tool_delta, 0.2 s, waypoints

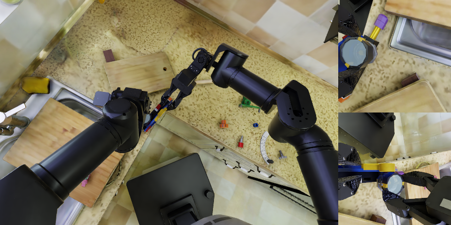R 86 715 167, -46 70 -54, -77 0 64, 19. L -5 718 118, 12 99 -3, 17 1 98, 59. Camera 799, 14 97 19, 99 -14 0

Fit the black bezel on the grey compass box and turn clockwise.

R499499503501499501481 L500500500500500500459
